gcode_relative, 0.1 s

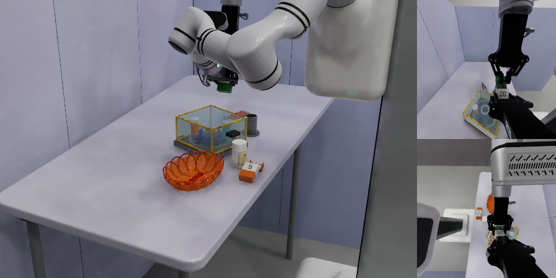R 291 3 265, -1 17 -99, 100 7 1, 14. L 290 17 210, 5 -84 -54, -100 -5 0, 36. Camera -151 1232 592, 34 -85 -39, -93 -37 1

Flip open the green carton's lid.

T1 G91 G1 X0.1 Y-5.0 Z0.1 A4.7 B0.1 C0.0 S12.9
T2 G91 G1 X0.0 Y0.0 Z0.0 A0.0 B0.0 C0.0 S29.7
